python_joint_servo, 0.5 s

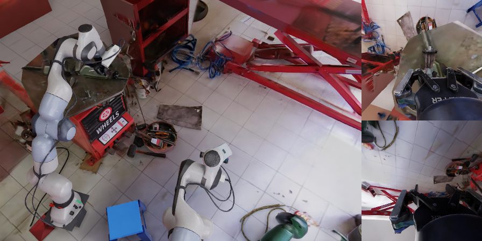R joints -1 -64 -7 -159 -5 126 -5, 349 -432 -99, 49 -1 -87, -1 100 -2, 88. L joints -9 21 2 -50 -1 81 -86, 653 294 53, 17 -4 -98, -97 18 -18, 63. Camera -377 -455 1252, 55 16 -82, 28 -96 0
right.servo_j([-0.020, -1.112, -0.130, -2.774, -0.092, 2.191, -0.087])
right.gripper.move(0.088)
left.servo_j([-0.155, 0.365, 0.043, -0.873, -0.021, 1.418, -1.509])
left.gripper.move(0.063)

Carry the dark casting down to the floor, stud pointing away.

left.servo_j([-0.155, 0.356, 0.042, -0.927, -0.018, 1.439, -1.491])
left.gripper.move(0.062)
